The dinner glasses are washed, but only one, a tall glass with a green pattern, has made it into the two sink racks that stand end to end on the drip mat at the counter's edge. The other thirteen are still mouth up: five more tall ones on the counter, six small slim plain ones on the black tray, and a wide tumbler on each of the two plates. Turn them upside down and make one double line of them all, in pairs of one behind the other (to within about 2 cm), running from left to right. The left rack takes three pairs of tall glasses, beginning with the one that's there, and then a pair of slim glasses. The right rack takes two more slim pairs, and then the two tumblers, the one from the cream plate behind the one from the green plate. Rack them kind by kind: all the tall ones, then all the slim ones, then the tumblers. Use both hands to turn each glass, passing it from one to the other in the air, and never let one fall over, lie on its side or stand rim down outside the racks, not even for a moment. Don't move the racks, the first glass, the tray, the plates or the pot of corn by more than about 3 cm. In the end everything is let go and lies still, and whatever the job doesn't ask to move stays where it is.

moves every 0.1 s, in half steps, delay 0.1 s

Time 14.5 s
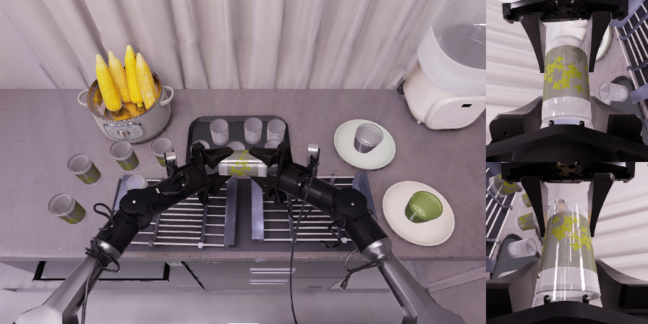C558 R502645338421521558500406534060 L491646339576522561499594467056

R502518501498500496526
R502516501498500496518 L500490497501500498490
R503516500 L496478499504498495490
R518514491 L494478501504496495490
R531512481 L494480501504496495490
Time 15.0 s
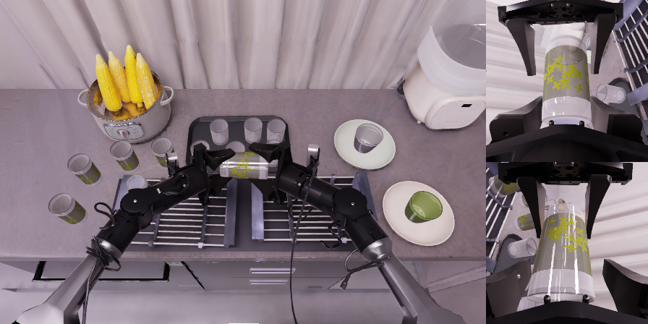C558 R502645338421520558500406534084 L492647339577523559498594466056

R552508468 L481482505507496503490
R567506459495502496500 L467484509514494511490
R555512464495502496500 L467482509514494511490
R542512477493502497500 L455488508521494522490
R532514490493502497500 L442494507524494530490
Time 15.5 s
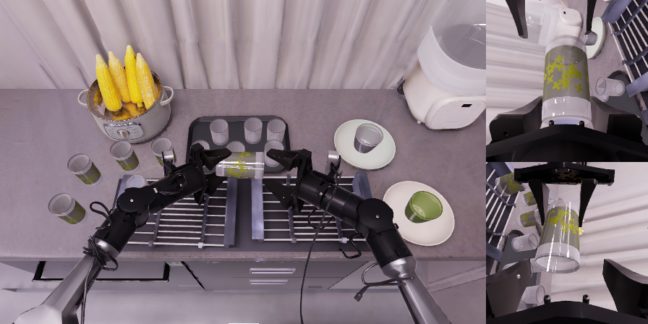C558 R512641331421520558500405533085 L488648340575526561491595470056

R523516503493502497500 L433500503527496540490
R514514511494502495500 L428504500526496544490
R506512521495502496500 L423508499525494546490
R501508527495502496500 L419508499525492546490
R496512533494502498500 L416508499525492546490
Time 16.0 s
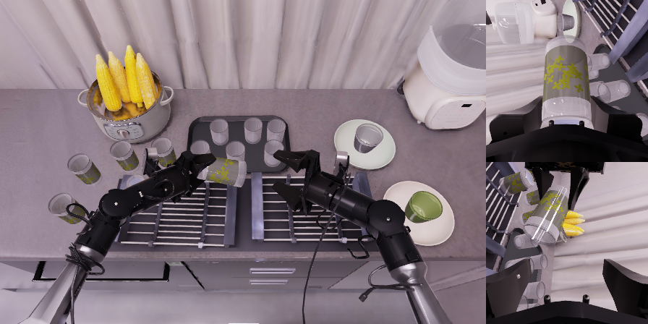C558 R514639330421521558498405532085 L476651338568539562462591485056

R493516541493504497500 L413508499523492547490
R490518541493504497500 L412506498522490549490
R486518540494504495500 L410504497522490549490
R484518541494504495500 L409502495522490549490
R483516543495504496500 L407500497522490549490
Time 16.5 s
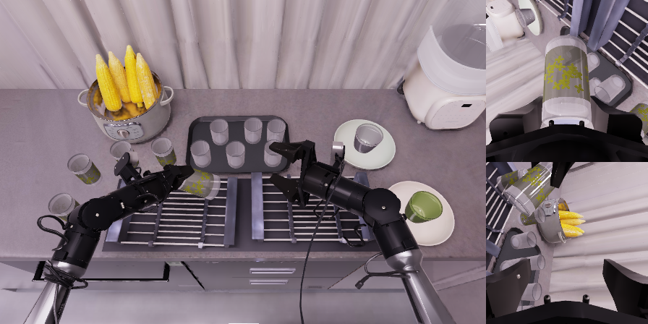C558 R512638334421524556495406533085 L460655333553554565433574494056

R483516543495506496500 L407498497521490550490
R483516543497506497500 L406498498521490550490
R483514540497508497500 L408502500520490552490
R481514539497508497500 L408504500518492554490
R478514539497508497500 L409514501516492554490
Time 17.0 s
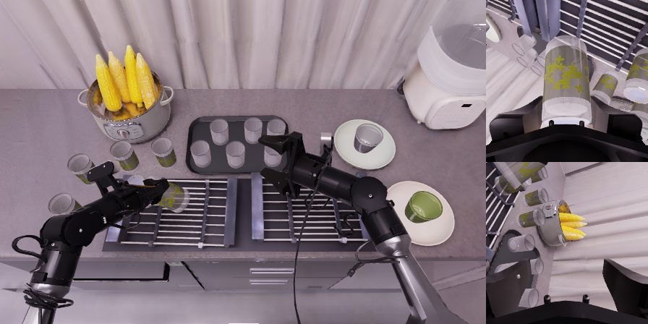C558 R506638338420525554493406534085 L443658327533566568412547497056

R477512538500506497500 L409524504513494554490
R478512536500506497500 L417538510512496551490
R479512535500508497500 L425548514512498548490
R485512531500508497500 L438542519511500540490
R486510530501508498500 L447544527512502536490
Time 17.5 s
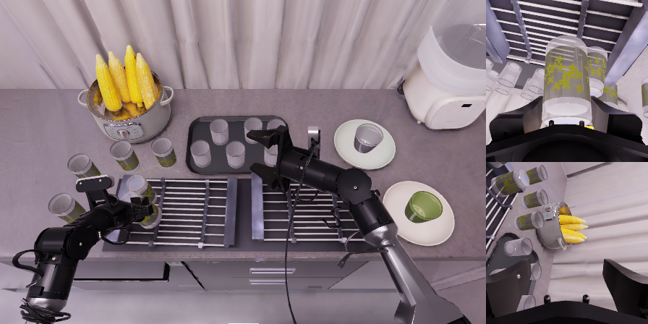C558 R500638341420527553492406534085 L430670321512576564402517498056

R486510527501508498500 L451548532512504536490
R485508529501510498500 L455554533512506536490
R491508526501510498500 L462540534513504529490
R489508527503510500500 L474536535515502520490
R487508528504510498500 L483532537516502513490
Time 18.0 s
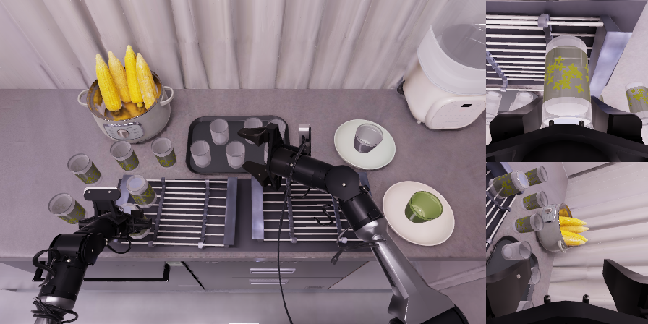C558 R496638342420527553491407534085 L424681320503579561400502502056

R486508527504510498500 L487530538517502511490
R489506527503510500500 L488526537517502508490
R497506523503510500500 L488512537517500508490
R497504526504510498500 L489506532515500507490
R497504526504510498500 L492504529513500506490
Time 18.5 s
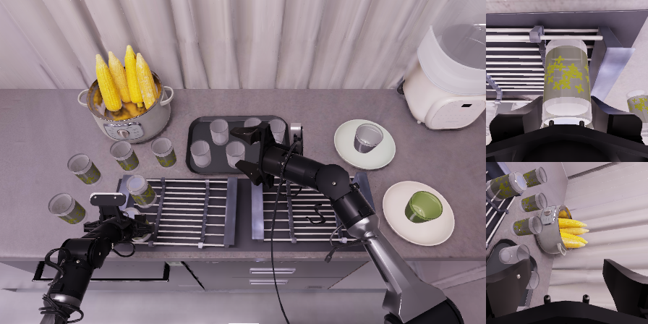C558 R492638343419527553491406534085 L423688320502579561400501502056

R494504526506510499500 L493506525513500506490
R494504523506510499500 L493506525512500504490
R494504526506510499500 L493506525512500504490
R495502525506510499500 L494508523512500504490
R500502523506510499500 L492506522512500504490
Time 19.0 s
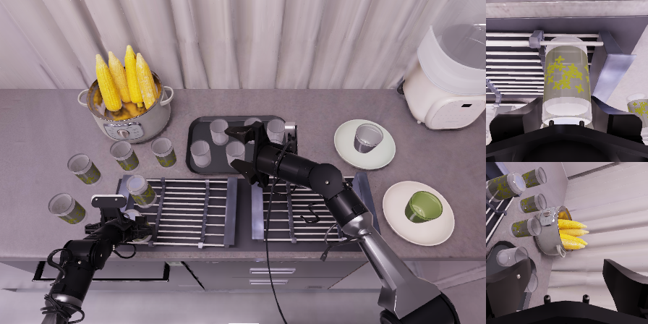C558 R489639344419527552491406534085 L423689320502579561400501502056

R505502522504510498500 L494506521509500505490
R508502522504510498500 L494506521509500505490
R509502520504510498500 L494506521509500505490
R508502519506510499500 L494506521509500505490
R508502519506510499500 L494506521509500505490
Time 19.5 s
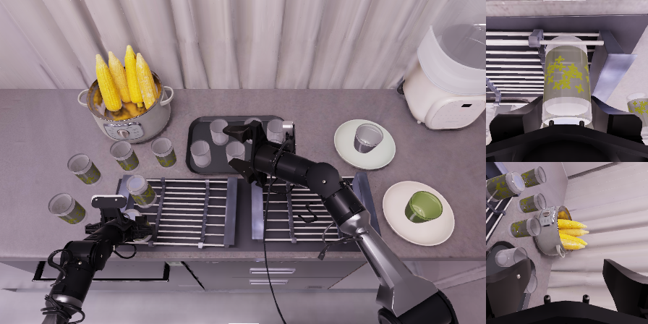C558 R489638345420527553491406533085 L423689320502578562400501502056

R507504516504508498500 L495506519506502505490
R507506511 L496504515505502504490
R503506505 L496504512
R503506503 L497504510
R502504501 L496504505
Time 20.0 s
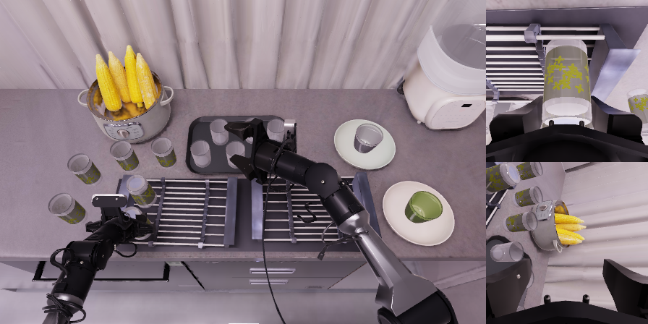C558 R490638347422526556491406532085 L423690322502576565400500503056

L497504500
hold
hold
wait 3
L500502500500500500515
L500502500500500500515
